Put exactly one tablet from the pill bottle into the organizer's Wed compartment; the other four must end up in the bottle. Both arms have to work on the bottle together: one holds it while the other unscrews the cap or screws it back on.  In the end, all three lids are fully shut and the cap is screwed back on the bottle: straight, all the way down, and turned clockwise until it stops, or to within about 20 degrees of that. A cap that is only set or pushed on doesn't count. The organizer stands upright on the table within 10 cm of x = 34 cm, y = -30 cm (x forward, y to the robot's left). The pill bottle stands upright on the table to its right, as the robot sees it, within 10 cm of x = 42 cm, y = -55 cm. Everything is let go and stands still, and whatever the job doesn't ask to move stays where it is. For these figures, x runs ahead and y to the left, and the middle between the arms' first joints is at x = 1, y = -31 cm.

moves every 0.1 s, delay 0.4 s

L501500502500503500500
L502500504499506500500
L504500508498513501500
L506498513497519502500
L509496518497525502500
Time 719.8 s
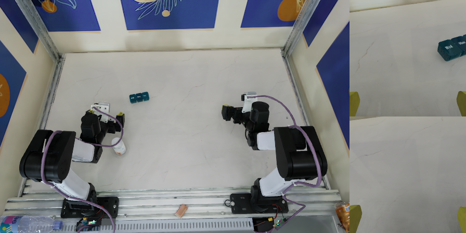C560 R561726391478545586597518515093 L428727386509539592599506488093

L514496518497529502500
L517499515496531502494
L518502512494533503494
L518502510494533502495
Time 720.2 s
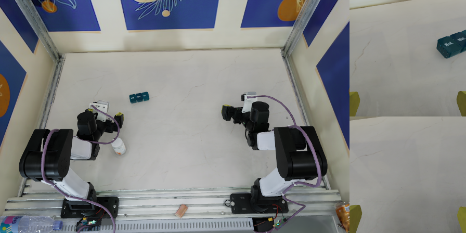C560 R561726391478545586597518515093 L427728388516542590598506480093

L518502509494534502500
L517504506493533501500
L517505504493533501500
L516505502492533500500
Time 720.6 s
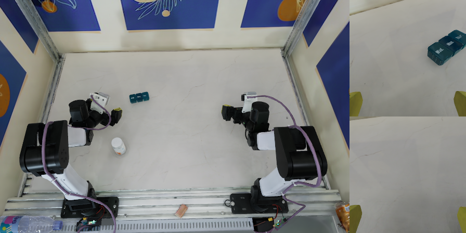C560 R561726391478545586597518515093 L429726395537545582589508456087

L515505500492533500500
L515504498491533499494
L515504496490532499494
L517506493490530498495
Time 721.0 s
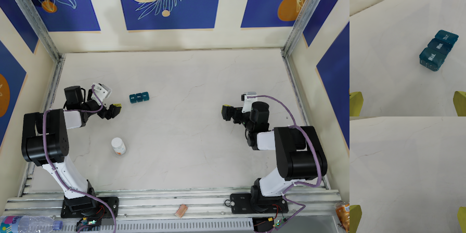C560 R561726391478545586597518515093 L431726402556550567573509432086

L519509490489529497500
L522511486489523496495
L523510484490517495500
L525507482491513494500
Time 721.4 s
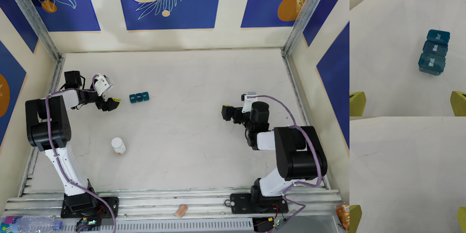C560 R561726391478545586597518515093 L433726409569555546550509414080

L523503486493511494500
L519501492494509494500
L517501493495507494500
L517501493495506494500
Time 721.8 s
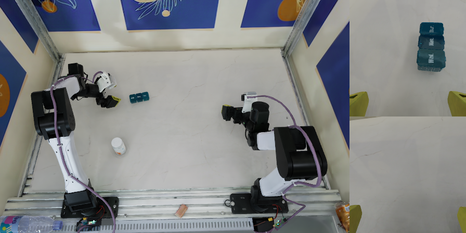C560 R561726391478545586597518515093 L435730411575559530533506406075

L518502493494506494500
L516500494495505494500
L513498493495504494500
L510497491495503494500
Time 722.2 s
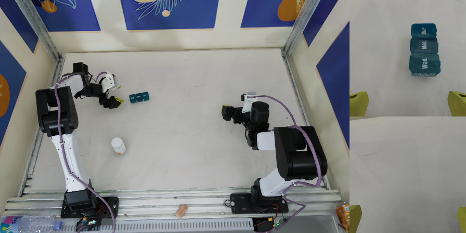C560 R561726391478545586597518515093 L438732410576560525527505404075

L510497491495503494500
L510497492495503494500
L510497492495503494500
L510497492495503494500
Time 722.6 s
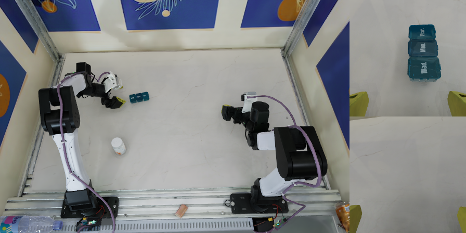C560 R561726391478545586597518515093 L440733411577560523525504403075

L510496492495503494500
L510496492495502494500
L509497492495502494500
L508498492496502495500
L507498493496502495500
L507499493496502496500
L506499493495502496500
L506499493495501496500
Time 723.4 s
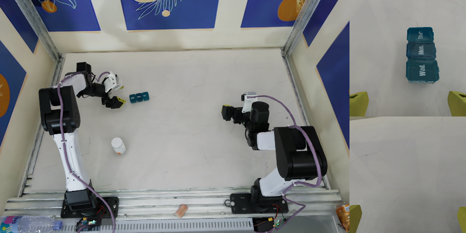C560 R561726391478545586597518515093 L441732411578559522524504403075

L506499493496501496500
L506499493496501496500
L506499493496501496500
L506499493496501496500
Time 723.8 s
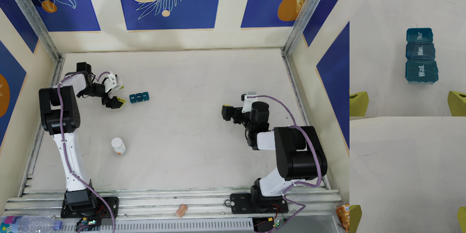C560 R561726391478545586597518515093 L441732410578559521524503403075

L506499493496501496500
L506499493496501496500
L506499493496501496500
L505500494496501497500
L503501496497501498500
L502502497
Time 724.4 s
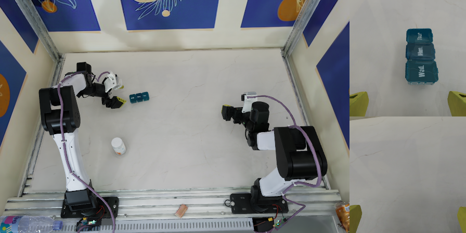C560 R561726391478545586597518515093 L441732410579558521524503403075

L501501498
hold
hold
hold
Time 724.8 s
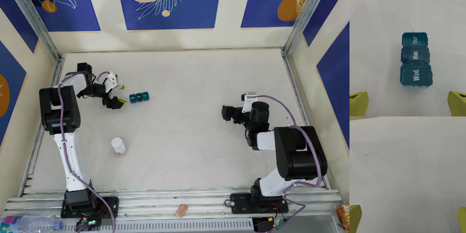C560 R561726391478545586597518515093 L442732409580557519523500403075

L508504499
L514507499
L517509499
L516511500500500500495
L511509503501499500495
L507508505
L506508504
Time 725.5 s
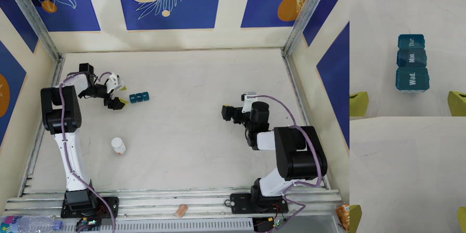C560 R561726391478545586597518515093 L445733408581556517522499402075

L504508503
L505508504501498501494
L505508504501498501494
L505509504
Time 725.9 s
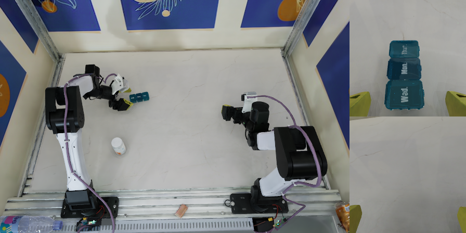C560 R561726391478545586597518515093 L449734407581556515520498402071

L503509504
L500508504
L499508503
L498507503
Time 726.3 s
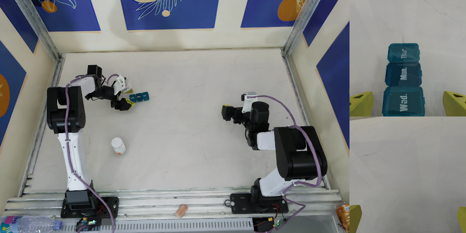C560 R561726391478545586597518515093 L451735408581556516520498402066

L498507503
L498507502
L498507502
L498507502
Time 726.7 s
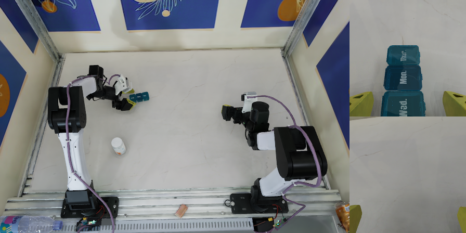C560 R561726391478545586597518515093 L452736408582556516520498402066

L498507502
L498507502
L498506502
L498504503
L498503502
L499502501
L499502500
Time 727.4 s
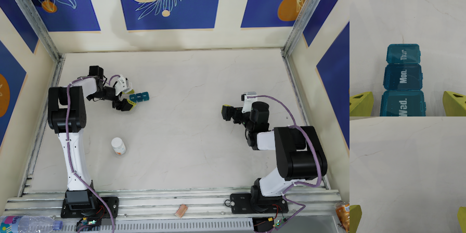C560 R561726391478545586597518515093 L452736408581556516521498402066

L499502500
hold
hold
hold
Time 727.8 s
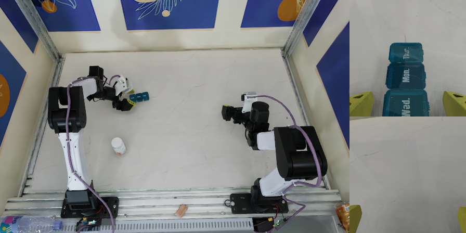C560 R561726391478545586597518515093 L452737409581556517522498402066

hold
hold
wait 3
L500500499500500500495
L500500499500500500495
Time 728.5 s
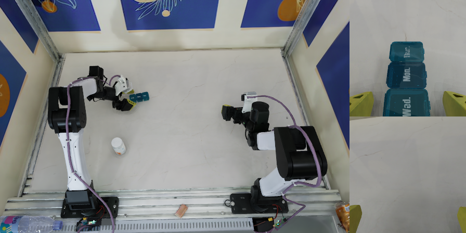C560 R561726391478545586597518515093 L452737409581556518522499402066

L500499500500500500493
L500498501500500500493
L500498501501500500493
L500498501501500500493
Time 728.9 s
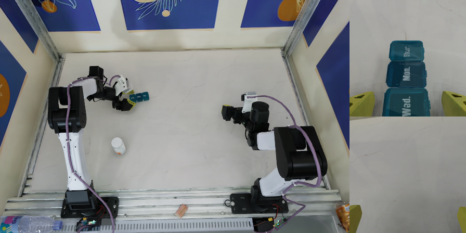C560 R561726391478545586597518515093 L452737408581557517522498403062

L500498501500500500493
L500498501501500499493
L500498501501500499493
L500498501500500499493
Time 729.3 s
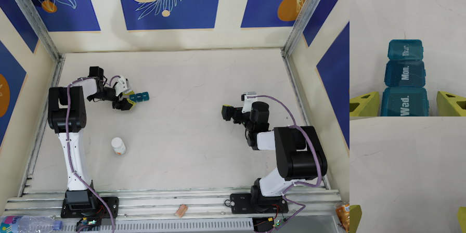C560 R561726391478545586597518515093 L452738408580557517522498403052

L500498501500500499493
L500497501500500499493
L500498501500500500493
L500497501500500499495
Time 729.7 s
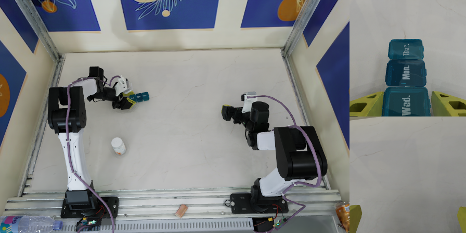C560 R561726391478545586597518515093 L452738408580557517522498403042

L500497501500500499506
R494500499500496499500 L501493500
R488499498500492499500 L502489498
R476499496500485497500 L507483493500502499500
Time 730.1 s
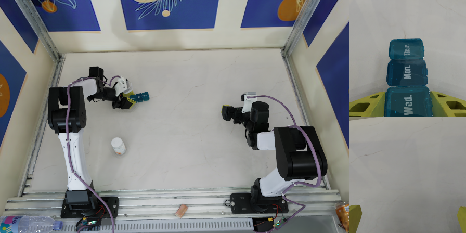C560 R561726391478545586597518515093 L452738408580557517522498403039

R466498495500478496500 L511477488
R457496494501473495500 L520477477501505499500
R453493495502471495500 L527477467501507500500
R464491499503478497500 L522476476503506500500
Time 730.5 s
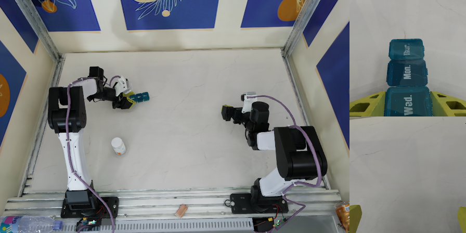C560 R561727391477546586597517517093 L452738408580557517522498403039

R465492498502478497495 L521477479505506500500
R463494497502476497495 L520477479506506500500
R467494498501479497500 L516476483506505500500
R465494496501477497500 L521476480507506499500
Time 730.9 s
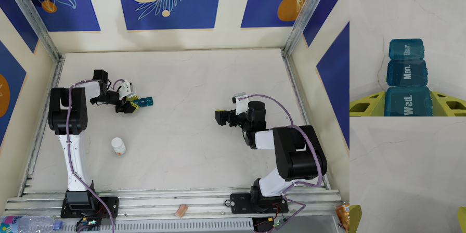C560 R551727388461548579592514537093 L458738400581557511517494402040

R463495495501476496500 L523476478507507499500
R467496496501479497500 L518476482507505499500
R464497494500477497500 L520478484507505499500
R462497492500475497500 L520480485508505499500
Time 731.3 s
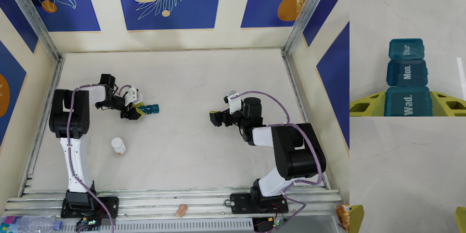C560 R543726388449549571584510553089 L464738392582557505511493401039

R456496491500472496495 L517484488508504498500
R454496489500470496495 L514489492507502498500
R454497487500469496500 L507493498506500499500
R455499485499469496500 L504496501505499499500
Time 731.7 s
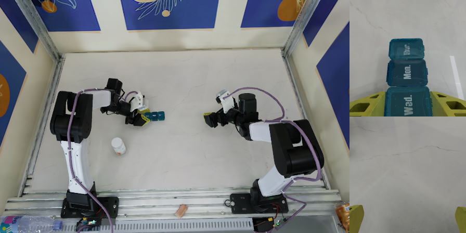C560 R535726387439551561573507568089 L471738384582557499504492400039

R456499484498469496500 L503498501504499500500
R456499483498469496500 L502499500
R457500482498469496495
R459502481497470496495
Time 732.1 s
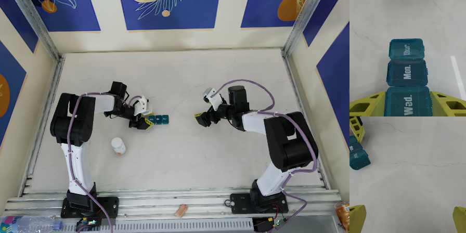C560 R522725386428553544554503584084 L475738380583556499501496400039

R471503481496477497500
R476507482496481498500 L499499498
R480509483496485499500 L499499498
R479509487496486500500 L499499498
